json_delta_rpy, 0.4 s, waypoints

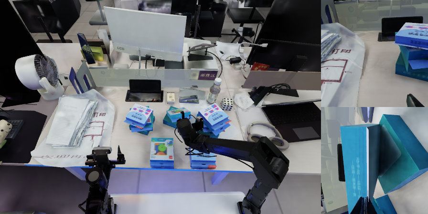R 402 -37 130, 88 12 -45, -44 -10 -89, 2. L 244 313 142, 99 5 -15, 4 -100 -7, 88. Camera -99 62 858, 63 1 -77, -1 -100 -2

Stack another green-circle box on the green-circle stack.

{"right": {"position": {"x": -9.3, "y": -2.3, "z": 29.6}, "rotation": {"roll": 3.1, "pitch": -10.9, "yaw": -3.8}, "grip": 0.00}, "left": {"position": {"x": 0.0, "y": 0.1, "z": 0.2}}}
